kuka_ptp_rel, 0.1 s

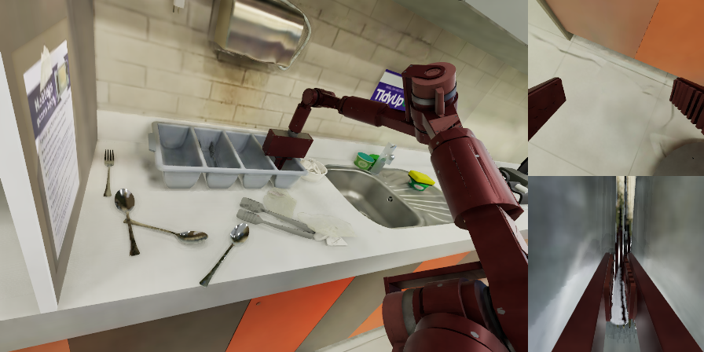R joints 52 45 -64 -45 134 73 8, 620 -765 36, 8 -4 -100, -43 -90 1, 8. L joints 74 89 -77 -82 10 45 -16, 483 390 -438, 53 -1 -85, -3 -100 0, 92. Base. Head -49 40. Camera 206 -34 491, 45 -73 -51, -70 -65 30

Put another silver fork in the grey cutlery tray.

R: PTP_REL {A1 -0.05, A2 -0.01, A3 0.02, A4 0.03, A5 0.02, A6 0.02, A7 -0.02}
R: GRIP(27.5)
